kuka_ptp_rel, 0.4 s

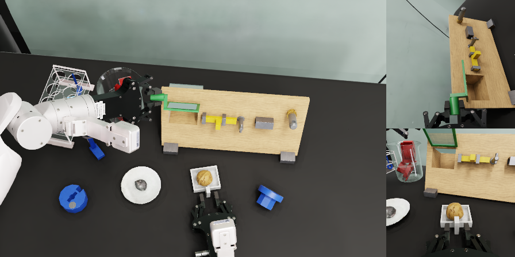R joints 46 25 -104 -79 58 -28 -52, 507 -23 23, 94 28 -19, 28 -96 0, 23. L joints -58 29 53 -52 6 -26 -37, 656 108 174, 53 -74 -42, -64 -3 -76, 16. Camera 192 -28 1007, 44 6 -90, 13 -99 0

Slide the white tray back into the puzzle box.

R: PTP_REL {A1 0.24, A2 -1.26, A3 0.51, A4 2.26, A5 1.04, A6 0.00, A7 1.45}
R: GRIP(18.7)
L: GRIP(12.9)
